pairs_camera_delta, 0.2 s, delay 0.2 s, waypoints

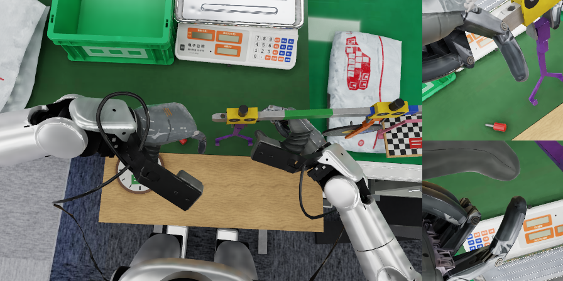R 100 -31 724, -76 6 65, 6 -99 15, 17, tips 64 141 100, 66 139 130, 26 100 80, 22 99 84, 8 124 87. L -50 35 617, 17 49 86, -81 56 -16, 65, tips 47 -115 133, 25 -156 151, -11 -109 87, -17 -112 85, -26 -133 88. Camera 908, 0 -20 -98

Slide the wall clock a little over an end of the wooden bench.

R: position x=+0 y=+0 z=+2 rotation rx=-0.5 ry=+0.3 rz=+0.1 grip=+5 thumb thumb_x=+0 thumb_y=+1 thumb_z=-1 index index_x=+0 index_y=-1 index_z=+0 ring ring_x=+0 ring_y=+0 ring_z=+0 | L: position x=-30 y=+10 z=+49 rotation rx=-2.0 ry=-1.6 rz=-3.6 grip=-2 thumb thumb_x=+0 thumb_y=+0 thumb_z=+0 index index_x=+0 index_y=+0 index_z=+0
